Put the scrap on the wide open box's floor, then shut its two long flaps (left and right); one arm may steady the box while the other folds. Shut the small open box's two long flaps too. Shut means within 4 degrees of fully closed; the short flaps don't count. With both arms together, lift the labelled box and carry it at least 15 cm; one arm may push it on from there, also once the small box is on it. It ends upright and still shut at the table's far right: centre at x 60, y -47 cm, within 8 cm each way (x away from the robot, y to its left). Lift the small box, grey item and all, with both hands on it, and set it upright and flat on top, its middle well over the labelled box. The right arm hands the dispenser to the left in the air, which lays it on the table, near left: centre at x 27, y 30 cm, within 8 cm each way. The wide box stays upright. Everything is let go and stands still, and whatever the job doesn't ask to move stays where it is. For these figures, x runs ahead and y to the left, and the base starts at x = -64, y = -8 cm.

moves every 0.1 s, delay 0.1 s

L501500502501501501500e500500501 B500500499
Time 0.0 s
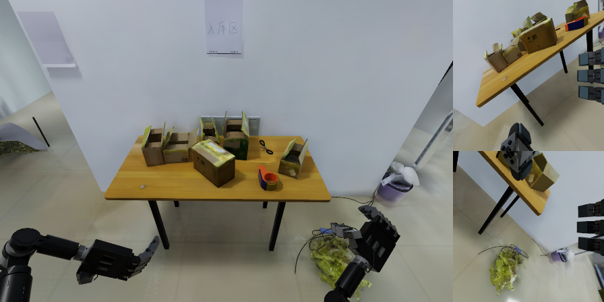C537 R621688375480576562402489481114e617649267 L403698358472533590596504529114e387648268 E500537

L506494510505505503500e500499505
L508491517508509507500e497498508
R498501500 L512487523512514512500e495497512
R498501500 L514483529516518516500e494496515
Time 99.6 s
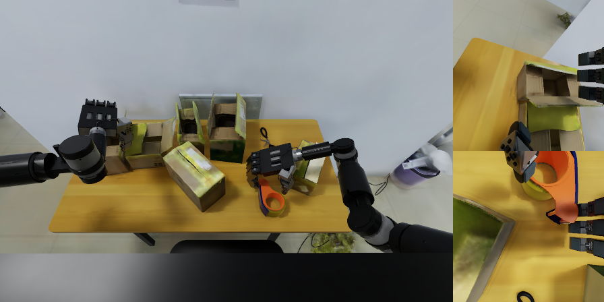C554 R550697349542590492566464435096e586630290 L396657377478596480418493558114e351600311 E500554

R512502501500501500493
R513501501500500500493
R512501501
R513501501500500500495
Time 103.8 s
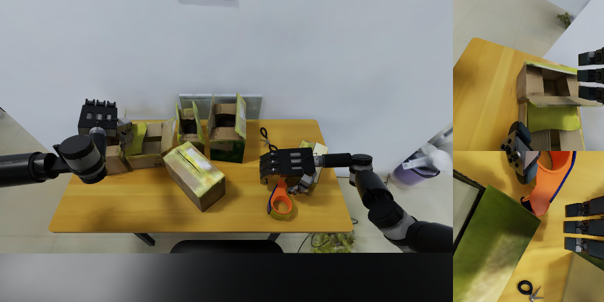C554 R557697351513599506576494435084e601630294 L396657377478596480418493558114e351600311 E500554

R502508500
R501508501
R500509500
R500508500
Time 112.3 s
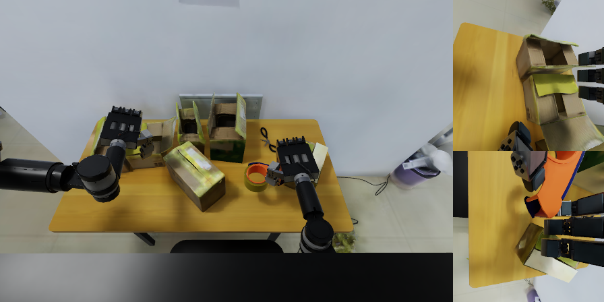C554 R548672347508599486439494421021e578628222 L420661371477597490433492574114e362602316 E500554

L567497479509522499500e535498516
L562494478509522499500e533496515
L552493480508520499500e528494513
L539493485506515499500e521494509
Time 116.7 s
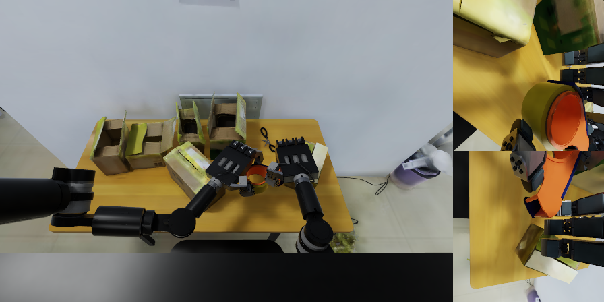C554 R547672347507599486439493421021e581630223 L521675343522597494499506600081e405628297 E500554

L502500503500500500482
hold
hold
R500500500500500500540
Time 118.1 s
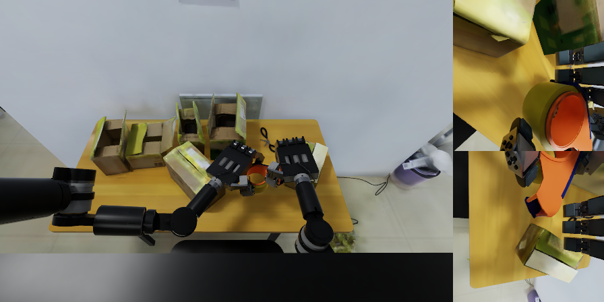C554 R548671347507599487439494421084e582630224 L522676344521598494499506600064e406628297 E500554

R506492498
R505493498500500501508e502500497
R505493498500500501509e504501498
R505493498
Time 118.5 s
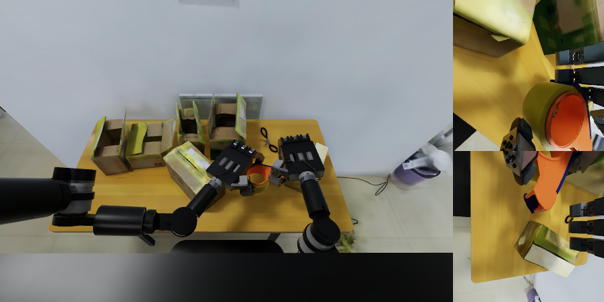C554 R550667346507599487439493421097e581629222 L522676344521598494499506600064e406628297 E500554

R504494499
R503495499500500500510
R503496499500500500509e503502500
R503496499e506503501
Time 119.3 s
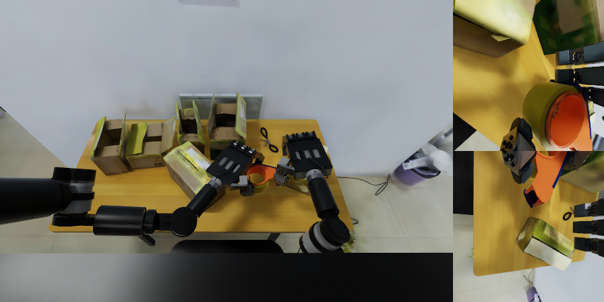C554 R553663346507599487439494421105e582628220 L522676344521598494499506600064e406628297 E500554

R501498499500500500509e511507505
R502498499499500500509
R502497500
R501498500e510506504
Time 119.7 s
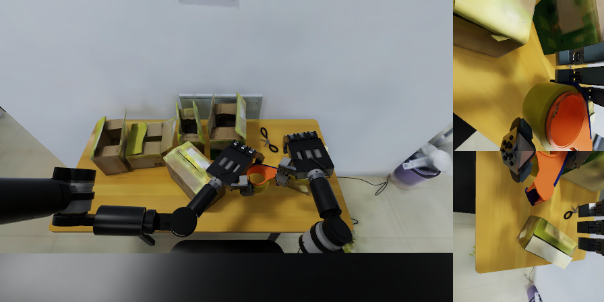C554 R554662345507599486439493421114e584629221 L522676344521598494499506600064e406628297 E500554

R501499500e515509506
R502499500
R502498499
R501498499
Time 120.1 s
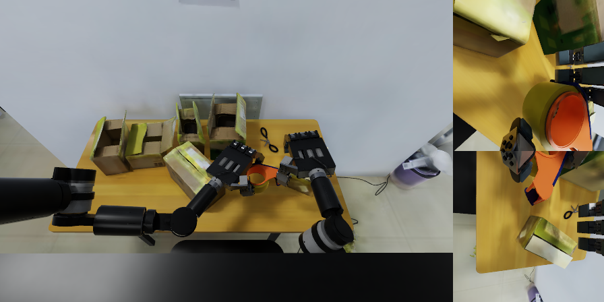C554 R555662345507599486439493421114e586631222 L522676344521598494499506600064e406628297 E500554

R501498500e509505503
R501498500e511506504
R502499500
R501498500
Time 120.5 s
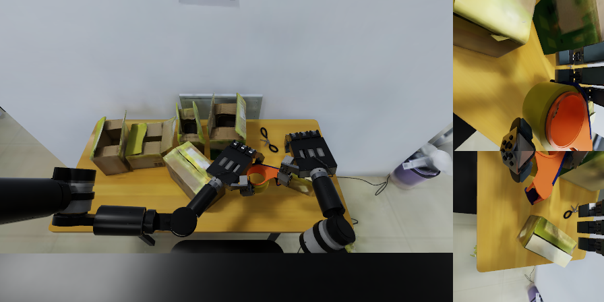C554 R555661345506599486439493421114e588632223 L522676344521598494499506600064e406628297 E500554

R502498500
hold
Re507503502
Re507503503
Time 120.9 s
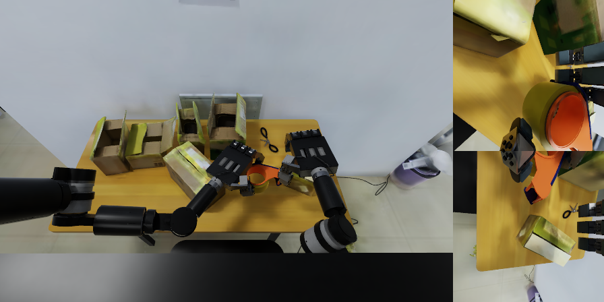C554 R556660345506599486439493421114e588632223 L522676344521598494499506600064e406628297 E500554

hold
hold
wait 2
L495496503501500500500e496499503
L484485512504498499500e485496510
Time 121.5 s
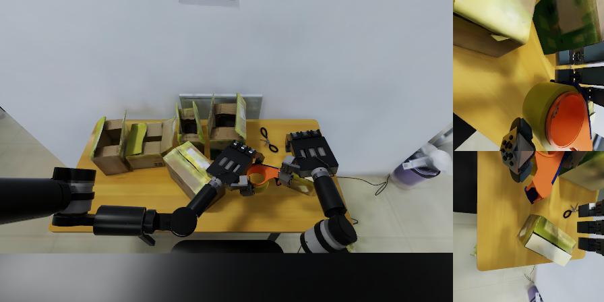C554 R556660345507599486439493421114e589633223 L521676344521598494499506600064e405627298 E500554

L469472522507496497500e472492517
L457462527508495496500e461488522
L448457527509495496500e454483523
L445457522508494496500e453480521
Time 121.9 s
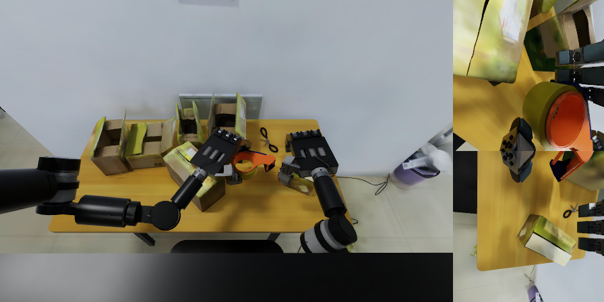C554 R556660345507599486439493421114e590633223 L508663353525597505494496600064e393624304 E500554

L447462516506494497500e457480517
L457469511504496497500e465482512
L473481507502497498500e478488507
L489493503e492495502
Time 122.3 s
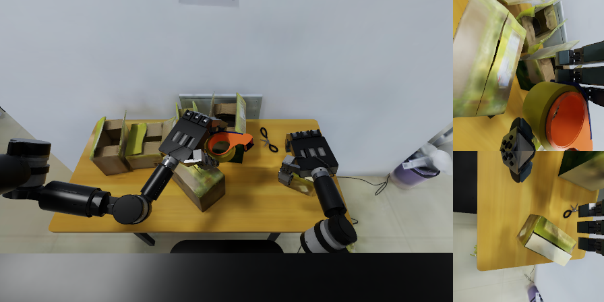C554 R556660345507599486439493421114e590633223 L488648359529594515487488598064e378616311 E500554

L498499500
hold
hold
hold
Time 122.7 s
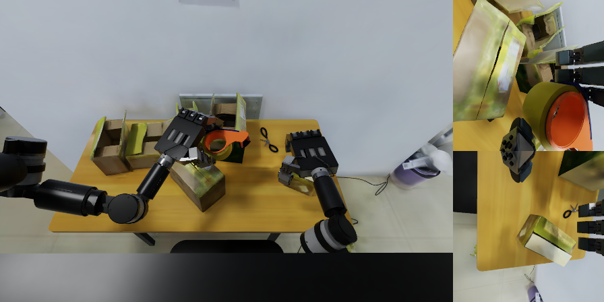C554 R556660345507599486439493421114e590633223 L487647359529594516485488598064e376615311 E500554

hold
L492505498e493500498
L470516493498499500500e477501490
L443527485495496501500e457500480
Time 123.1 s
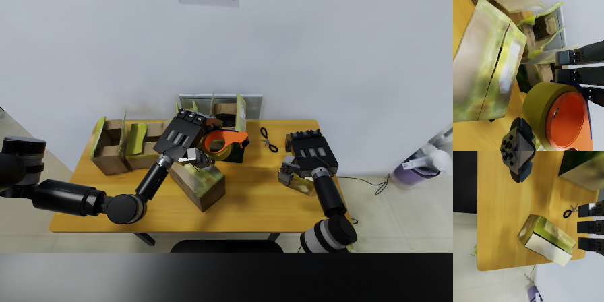C554 R556660344507599486439493421114e590633223 L484648358530594515486489598064e372615310 E500554

L422532475494495501500e442495472
L411529465494496501500e435485467
L408520460494497502500e434474467
L416508459494498501500e441466470
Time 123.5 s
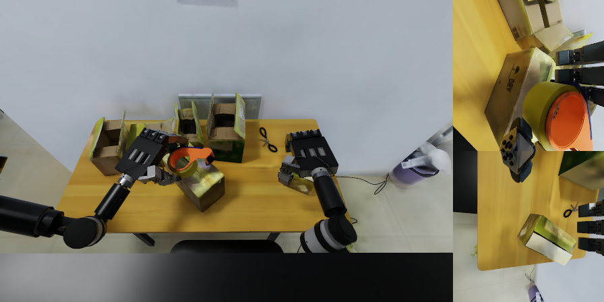C554 R556660345507599486439493421114e590633223 L452659346529595508480498598064e350611299 E500554

L430499462495499501500e452463475
L448494470497500501500e466467483
L469495482e481478491
L488498493e493491497
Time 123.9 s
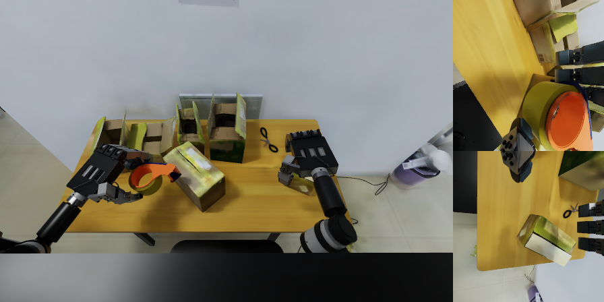C554 R556660345507599486439493421114e590633223 L426659332528596502479503598064e332598290 E500554

L498500498
hold
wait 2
L497506502499499500500e500502499
L490521506499497501500e502509495
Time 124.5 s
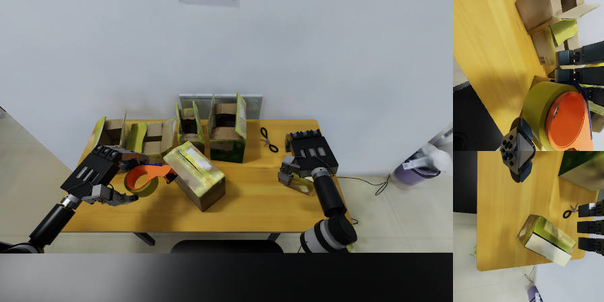C554 R556660345507599486439493421114e590633223 L424659331528596502479504598064e331597289 E500554

L479540508499494501500e505518488
L467554507498491501500e507524481
L457560505498490503500e507526476
L450559500498489504500e507525472
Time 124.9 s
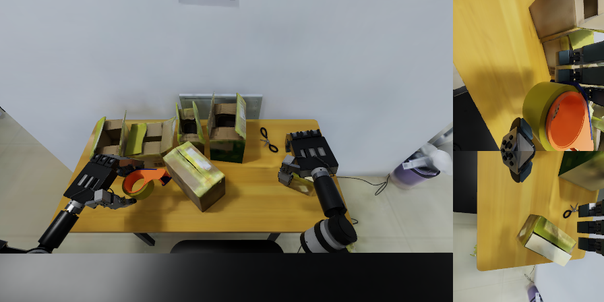C554 R556660345507599486439493421114e590633223 L414676334527596503470505595064e333604283 E500554

L448553494498489504500e507522471
L454541490499491503500e505516475
L470525491499495502500e503509484
L489509496e501503494
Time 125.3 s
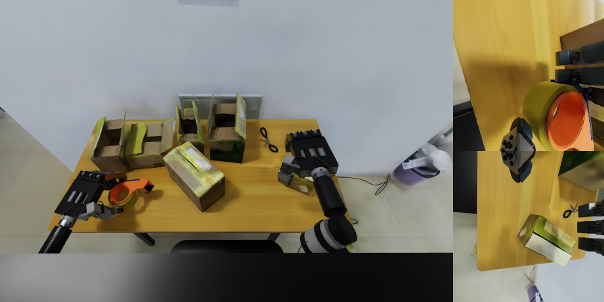C554 R556660345507599486439493421114e590633223 L394696332521598504457506590064e335612273 E500554

L498502499
hold
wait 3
L500506501
L500512501
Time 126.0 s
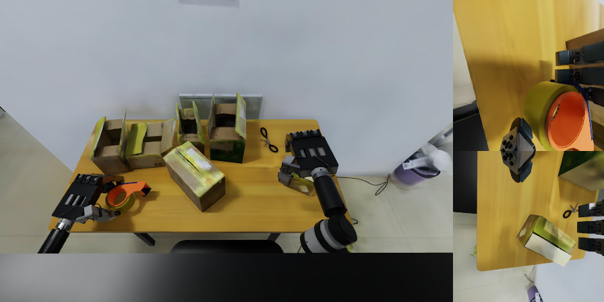C554 R556660345507599486439493421114e590633223 L392698331521598504456506590064e336613272 E500554

L500514500
L501514499
L501514500
L501513500
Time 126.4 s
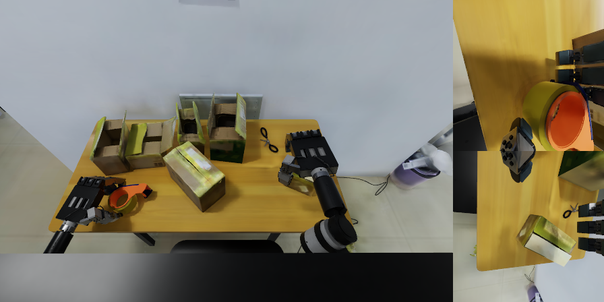C554 R556660345507599486439493421114e590633223 L392703331522598504456506589064e339616270 E500554

L500507500
L500502500
L500501499500500500519
L500501498500500500519
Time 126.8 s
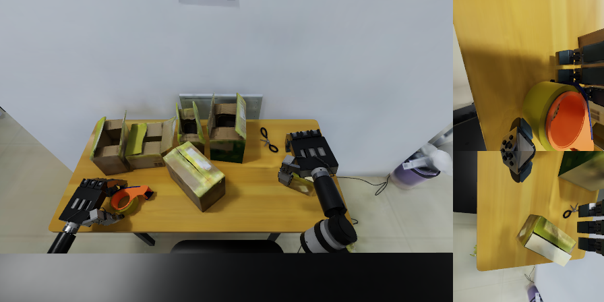C554 R556660345507599486439493421114e590633223 L392706331521598504456506590071e341618269 E500554

L500500498500500500521
L500500497500500501515
L499500497500500501522
L499500498500500500516
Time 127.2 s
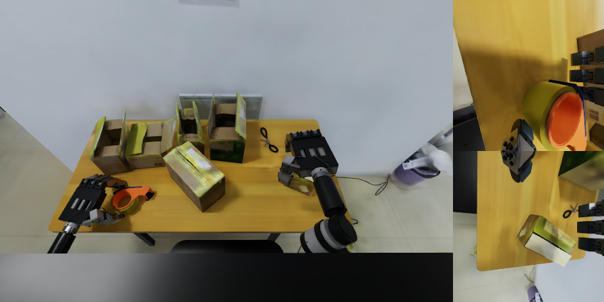C554 R556660345507599486439493421114e590633223 L392706331521598504456505589104e341618269 E500554

L500495499500500500505
L500489499
L500489500
L499489500
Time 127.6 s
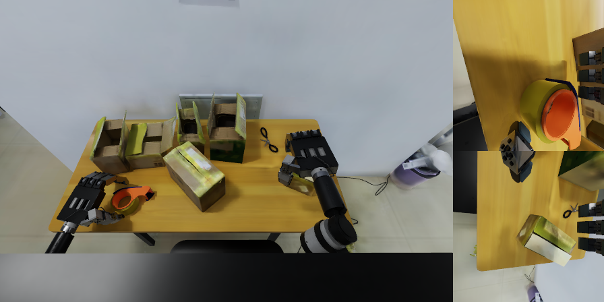C554 R556660345507599486439493421114e590633223 L392702331521598505456505590114e339617270 E500554

L499487500
L499489500
L500489500
L500488499
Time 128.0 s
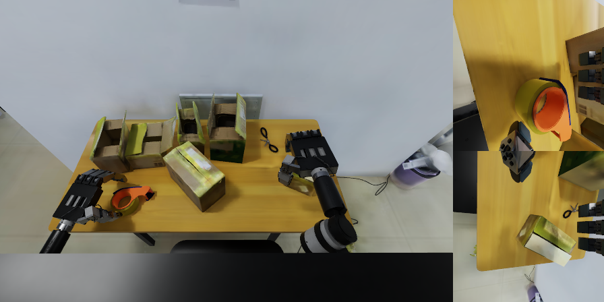C554 R556660345507599486439493421114e590633223 L392697331521598505456505590114e336613271 E500554

L499490500
L499489500
L500487500
L500489500
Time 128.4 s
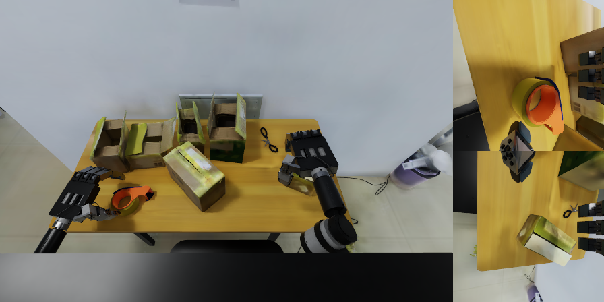C554 R556660345507599486439493421114e590633223 L393692331521598505456505590114e334610273 E500554

L499496500
hold
hold
hold
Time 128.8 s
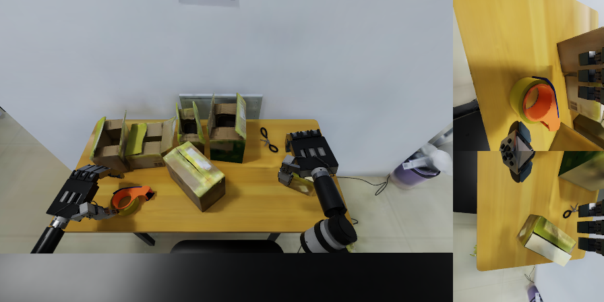C554 R556660345507599486439493421114e589633225 L393690331521598505456505590114e332608274 E500554

R505502506500502500500e499502505
R518507525499507500500e491506520
R534512546497514500500e480509540
R545515559495520503500e472507556
R546514563493523506500e468502567
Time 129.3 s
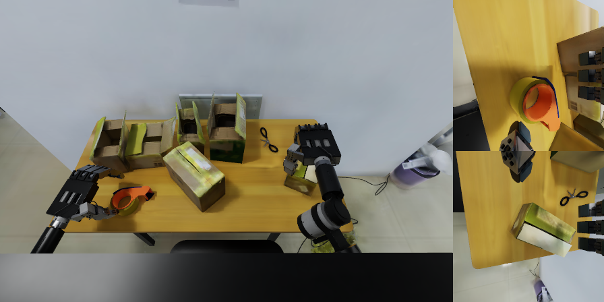C554 R566664358504598482428490431114e584635236 L393690331521598505456505590114e332608274 E500554

R540512559491522510500e468495572
R528510552491520513500e470488570
R514507542491516514500e475483561
R503503530492511512500e481482548
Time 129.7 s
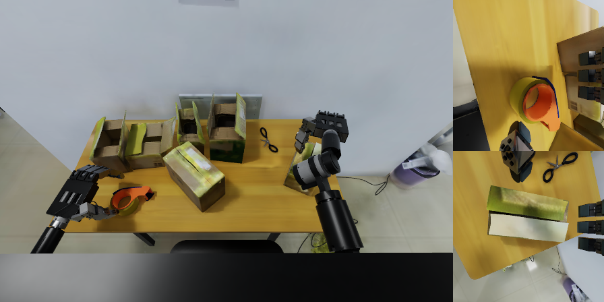C554 R582670381483594471414472458114e572633263 L392690331521598505456505590114e332608274 E500554

R498500518496506509500e489488529
R498499507499502504500e496495510
hold
hold
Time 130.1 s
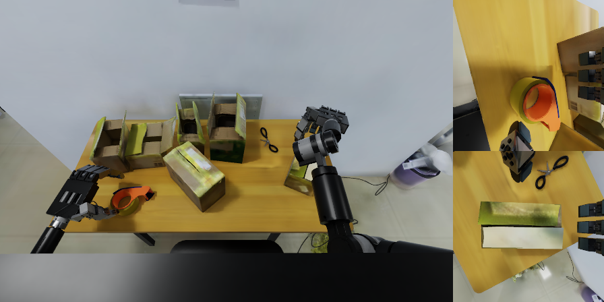C554 R582669388471590468414461467114e568629274 L392690331521598505456505590114e332608274 E500554

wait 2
R499506499
R499512498
R500513498
R500513498
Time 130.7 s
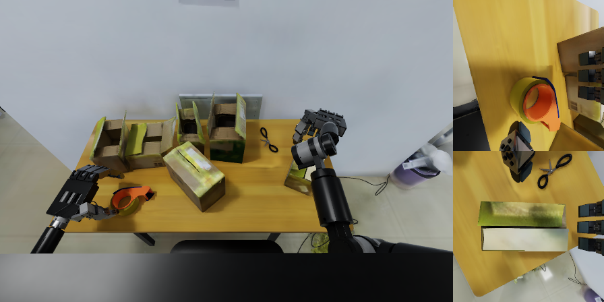C554 R581673387470590468415460467114e569629273 L392690331521598505456505590114e332608274 E500554

R500514498e514508497
R500513497e515509498
R501513497
R499514498
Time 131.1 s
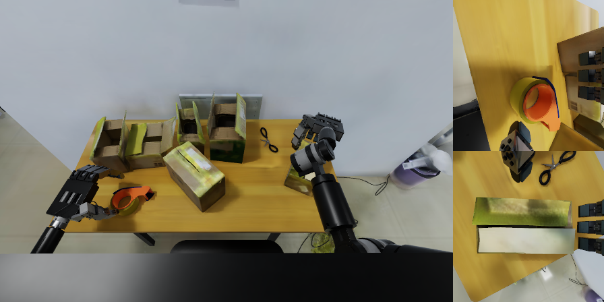C554 R581678386470590468415460467114e573632272 L392690331521598505456505590114e332608274 E500554

R500513498
R500512496
R498513495
R498511496
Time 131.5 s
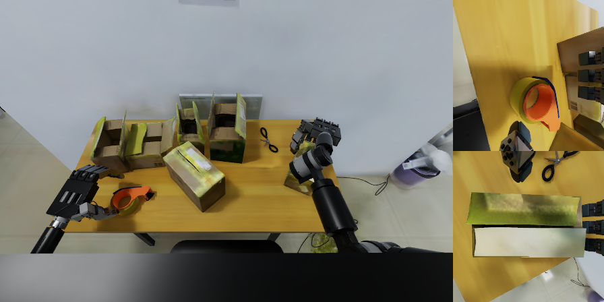C554 R580684385470590468415460467114e575633270 L392690331521598505456505590114e332608274 E500554

R497506493500499499500
R495503489
R495503489
R495501489499498500500e505504490
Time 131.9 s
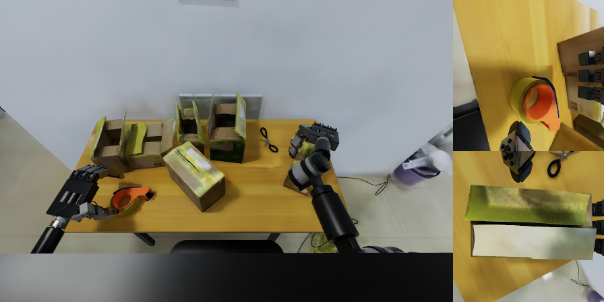C554 R579687382472590468414461466114e576634267 L392690331521598505456505590114e332608274 E500554

R494500488e506504489
R494501488500498501500
R495501487500497500500
R494501487
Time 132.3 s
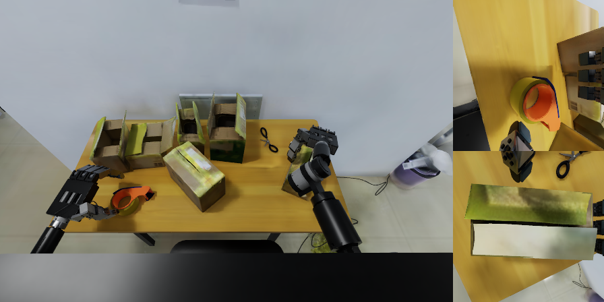C554 R577687377472590466415460464114e577635263 L392690331521598505456505590114e332608274 E500554

R494501488500498500500
R494500488
R494500487500498500500
R494500488500497500500e507503488
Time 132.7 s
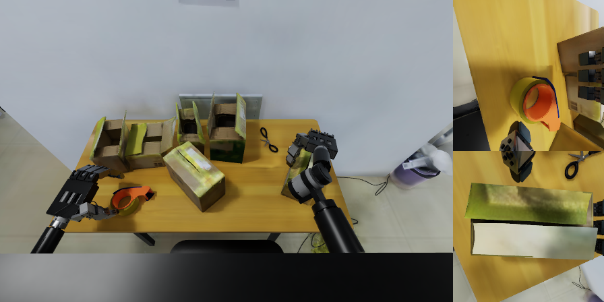C554 R574687372473590465416461462114e577636258 L392690331521598505456505590114e332608274 E500554

R495501487e509504489
R495501487500498500500
R496501488
R495501488500498500500
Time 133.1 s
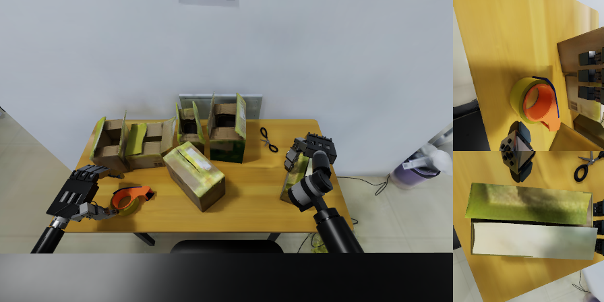C554 R572687366474590465418460459114e579636253 L392690331521598505456505590114e332608274 E500554

R495500487500497500500
R495500487
R495501487500498500500
R495501487500497500500e511503489
